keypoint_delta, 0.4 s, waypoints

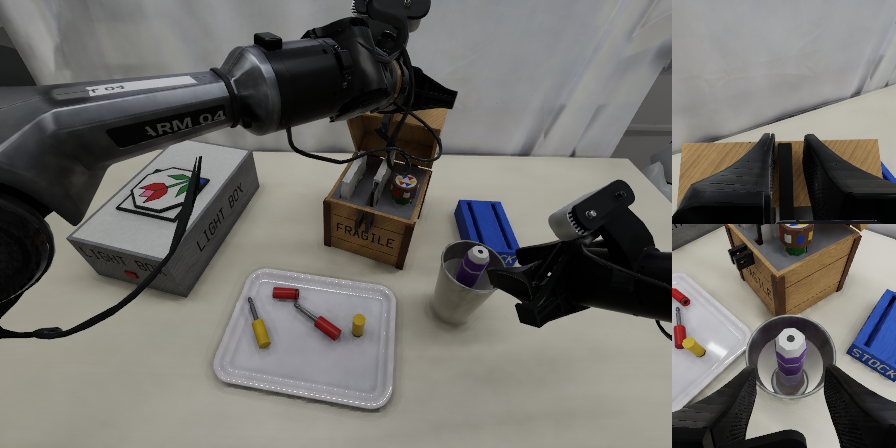R 220 320 232, -41 67 62, 84 1 55, 47. L 92 205 457, 36 43 83, 91 1 -40, 19. Camera 492, 1 73 68, 100 -1 0

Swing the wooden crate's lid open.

R500500500496500497503500502 L469544434499516491490516494
